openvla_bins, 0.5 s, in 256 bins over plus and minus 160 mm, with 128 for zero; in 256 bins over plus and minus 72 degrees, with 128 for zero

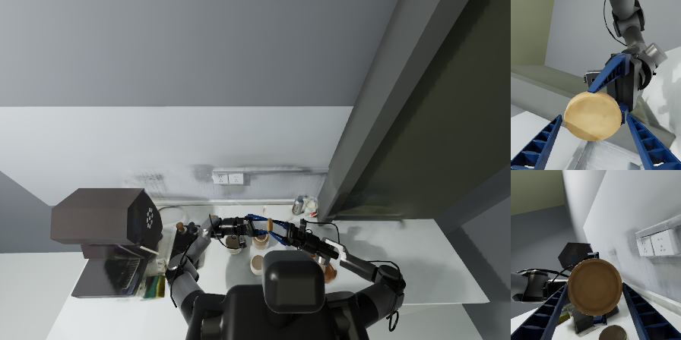R 81 273 964, -91 -41 0, 22 -49 85, 69. L 57 268 968, 95 -9 -31, 25 82 51, 80. Camera 1200, 1 -67 -74

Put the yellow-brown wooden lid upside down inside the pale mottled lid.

185 164 143 144 141 109 141 113 102 103 127 128 128 254
